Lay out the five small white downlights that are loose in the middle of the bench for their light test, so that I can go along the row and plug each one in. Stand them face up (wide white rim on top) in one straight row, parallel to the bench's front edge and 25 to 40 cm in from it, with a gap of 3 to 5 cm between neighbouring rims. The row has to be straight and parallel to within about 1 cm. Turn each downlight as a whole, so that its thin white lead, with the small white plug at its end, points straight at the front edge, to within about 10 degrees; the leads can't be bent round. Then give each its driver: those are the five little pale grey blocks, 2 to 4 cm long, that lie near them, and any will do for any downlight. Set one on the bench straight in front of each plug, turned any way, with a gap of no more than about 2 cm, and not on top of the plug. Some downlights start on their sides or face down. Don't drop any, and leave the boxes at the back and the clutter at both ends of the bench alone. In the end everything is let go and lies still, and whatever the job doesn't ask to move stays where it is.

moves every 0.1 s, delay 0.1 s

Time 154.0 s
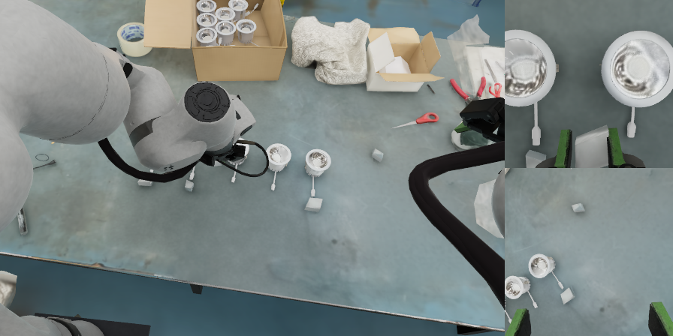C560 R596620331507588547572528437086e567577184 L491697367501596528600502490025e439556288

L527513471502503498490
L522520477502502497490
L515517486502500497490
L510522492501500496490
L508523497501499496490
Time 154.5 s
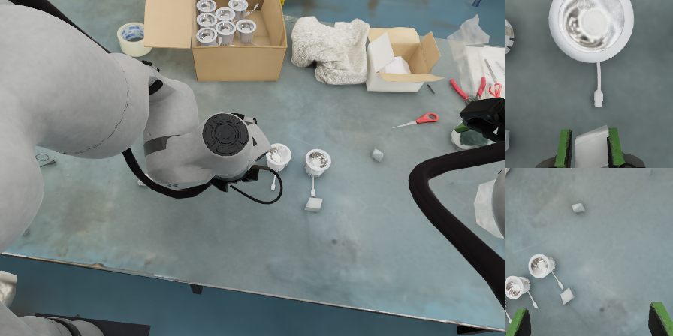C560 R596620331507588547572528437086e567577184 L498702357501595530599503486025e442556287

L508523500501500496490
L509519501501500497490
L511517502501500497490
L511514502502500497490
L511513503502500497490
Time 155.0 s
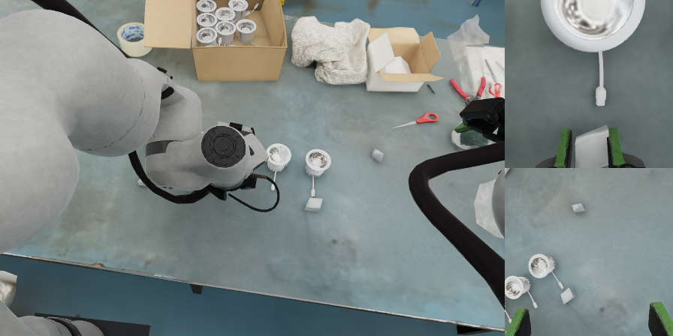C560 R596620331507588547572528437086e567577184 L497708356501596529599503486025e445559291

L510512502501499497490
L510512502501499496490
L509512502501500496490
L508510502501500497490
L509508501501500497490
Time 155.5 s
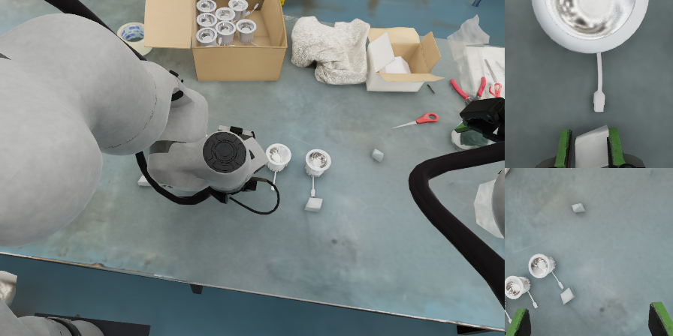C560 R596620331507588547572528437086e567577184 L497712357501595530599503487025e448561294

L509505501501500497490
L509503500501500497490
L509502500501500496490
L508502500501500496490
L507502500
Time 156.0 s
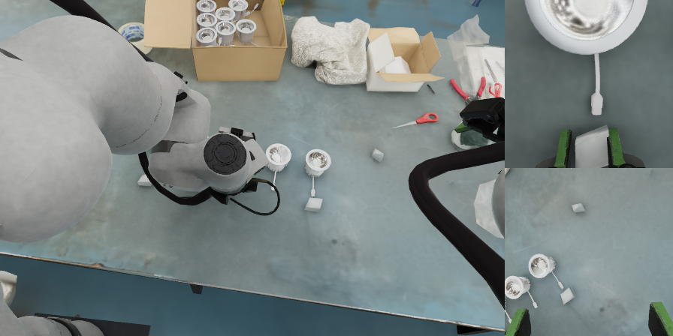C560 R596620331507588547572528437086e567577184 L498713357502595530599502486025e449562295

L504502500
L503501500
hold
hold
hold
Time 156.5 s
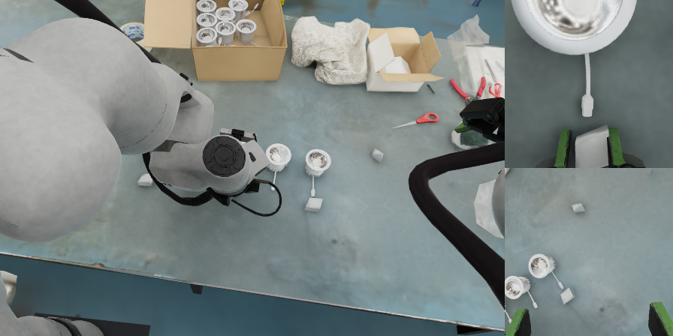C560 R596620331507588547572528437086e567577184 L500714357504595530599500487025e451563295

hold
L499499500500500500524
L499499500500500500524
L499499500500500500524
L499499500500500500517
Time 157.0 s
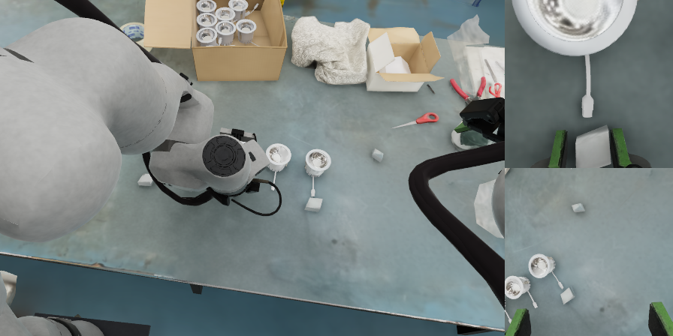C560 R596620331507588547572528437086e567577184 L500714357505595531599500487036e451563295

L499497500500500500508
L499496500
L499485500
L499474500
L498461499500500501536
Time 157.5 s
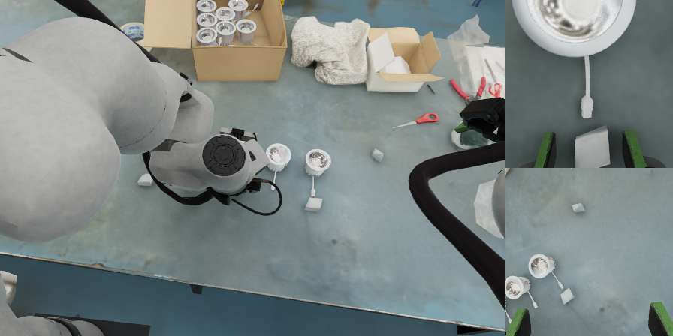C560 R596620331507588547572528437086e567577184 L500713357505595531599499487049e450562294

L494452497500500502536
L489446494499501503533
L487445491499501503525
L485460489499501504516
L484476487499501504508
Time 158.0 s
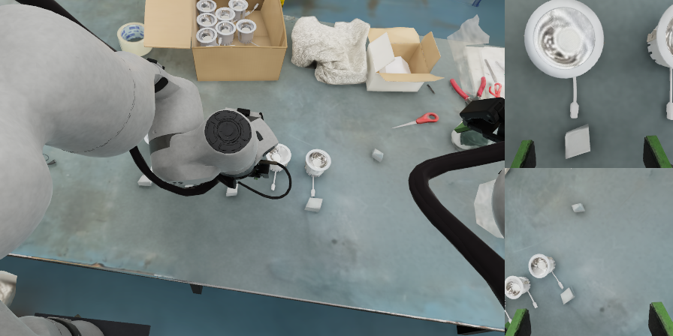C560 R596620331507588547572528437086e567577184 L503697360507594532599497487082e442556287

L486491487498501504500
L488499488497501504500
L489502490497501503500
L490501492497501503500
L492500494498500503500
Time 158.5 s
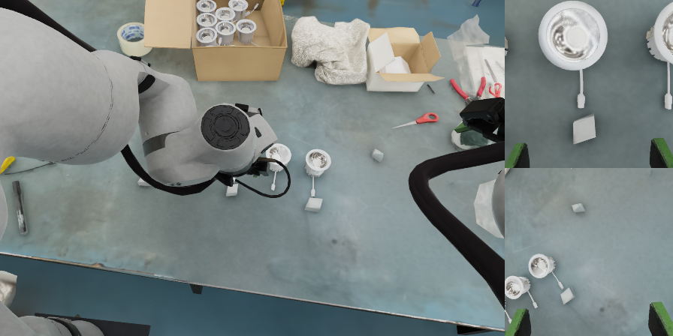C560 R596620331507588547572528437086e567577184 L501693358506595532599498487085e439554282

L494498496
L497497498
L500497499
hold
hold
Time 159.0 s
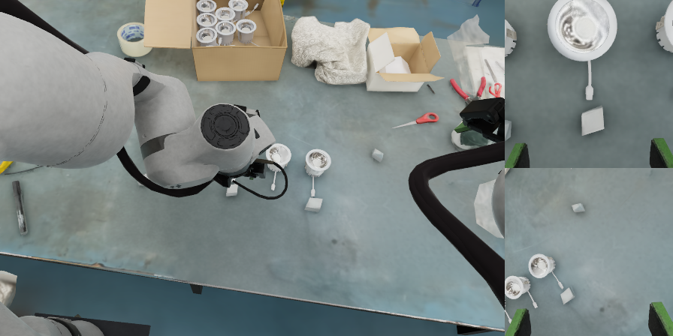C560 R596620331507588547572528437086e567577184 L499693357504595531599500487085e438553280

hold
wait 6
L497498504500498499500e499500500
L486488512501493498500e492497493
L470472523503484497500e483493482
L449452533505474496500e472489466
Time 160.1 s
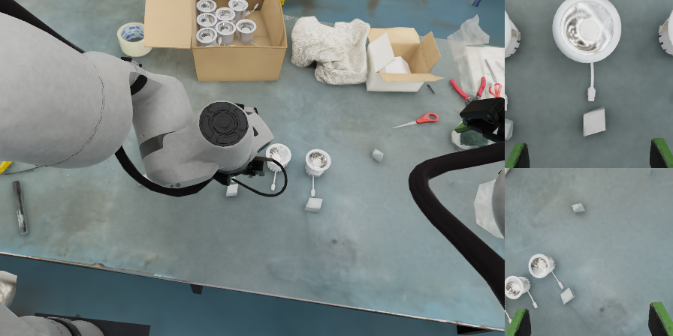C560 R596620331507588547572528437086e567577184 L498692358503595531600499491085e436553279

L430432538507465494500e463487448
L413417535508456491500e457488431
L399408524509450488500e455492415
L425432508507463490500e466496431
L422432495507461488500e469502423
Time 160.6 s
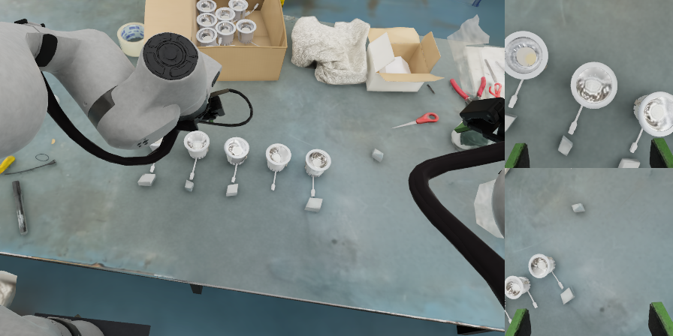C560 R596620331507588547572528437086e567577184 L471668375495593536593491536085e425550264

L419433483507456484500e474510415
L409428474507450480500e479519404
L405425463508448477500e485529395
L414429452509449475500e494539393
L429437445509453474500e502547397
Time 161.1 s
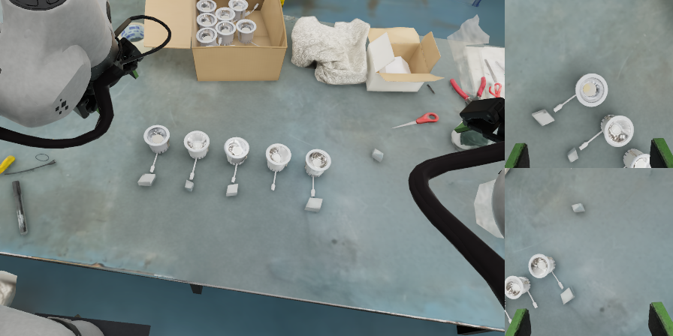C560 R596620331507588547572528437086e567577184 L438643372493592538555472579085e417553236

L446448443509458475500e510552407
L460458446509465476500e514553421
L472468454508471479500e516549436
L481477464507477483500e514542452
L488486476505484488500e509530468
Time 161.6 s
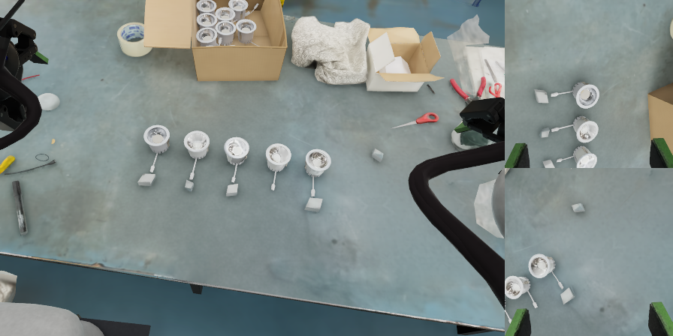C560 R596620331507588547572528437086e567577184 L418624354501590543504457590085e419569207

L494493487503490493500e504518482
L497497495502494496500
L498499499501495497500
L498499501501496498500
L497499502500496498500
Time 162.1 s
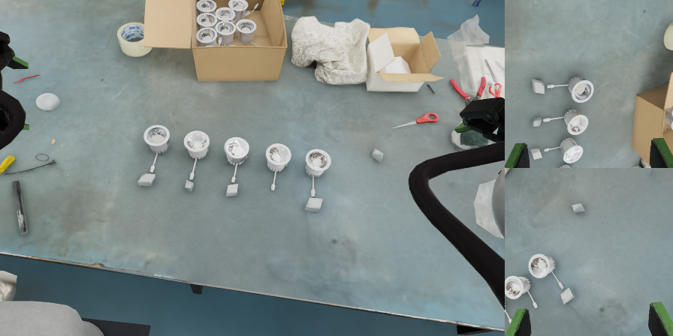C560 R596620331507588547572528437086e567577184 L416622349504589546493455589085e422576199

L497498502501497498500
L497498502
L497498502
L498498502
L499498502
